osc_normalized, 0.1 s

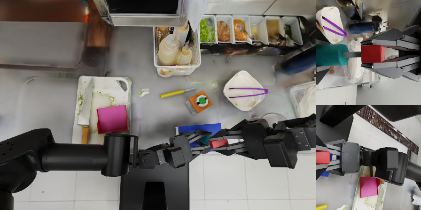R 250 -174 278, -18 69 -70, 96 27 1, 20. L 250 -177 188, 25 -96 -15, -97 -25 0, 30. Camera 293 -6 707, 14 -1 -99, 0 -100 1

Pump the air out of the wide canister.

[0.000, 0.000, 0.000, 0.000, 0.000, 0.000, 0.72, 0.000, 0.000, 0.000, 0.000, 0.000, 0.000, 0.65]
